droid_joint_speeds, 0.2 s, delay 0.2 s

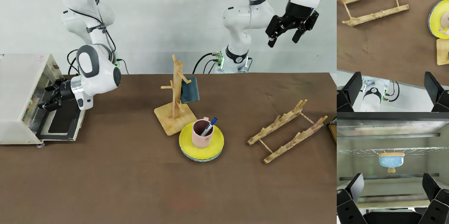R joints 17 1 -2 -138 -65 96 -38, 446 -522 155, -1 -94 -35, 100 -2 2, 88. L joints -3 -18 -2 -104 -1 85 -17, 437 361 403, 0 0 -100, 25 -97 0, 87. Camera 1066 -35 892, -59 2 -81, 3 100 1

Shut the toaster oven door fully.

[0.11, 0.06, 0.10, 0.13, 0.16, -0.16, 0.01, 0.02, 0.00, 0.00, 0.00, 0.00, 0.00, 0.00, 0.00, 0.01]
